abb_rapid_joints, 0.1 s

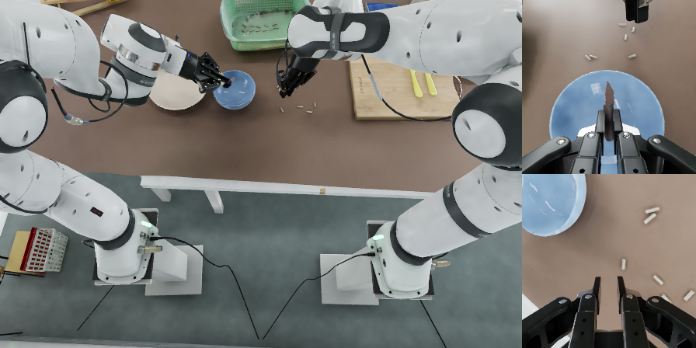R joints 24 1 9 -130 28 130 -16, 390 -54 91, -18 32 -93, 51 -78 -37, 21. L joints -29 -8 5 -148 -77 135 125, 417 126 88, 7 -76 -65, -100 -10 0, 11. Camera -199 -11 923, 37 2 -93, 5 -100 0
T_ROB_R: MoveAbsJ [23.8,1.4,9.3,-129.7,27.5,129.6,-16.4], vmax, fine, tool0;
T_ROB_R: g_MoveTo 20.6;
T_ROB_L: MoveAbsJ [-29.3,-7.8,4.8,-147.5,-76.7,135.1,124.5], vmax, fine, tool0;
T_ROB_L: g_MoveTo 10.8;

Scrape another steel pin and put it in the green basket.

T_ROB_R: MoveAbsJ [25.0,1.6,10.2,-130.2,23.0,131.4,-10.7], vmax, fine, tool0;
T_ROB_R: g_MoveTo 20.1;
T_ROB_L: g_MoveTo 0.0;
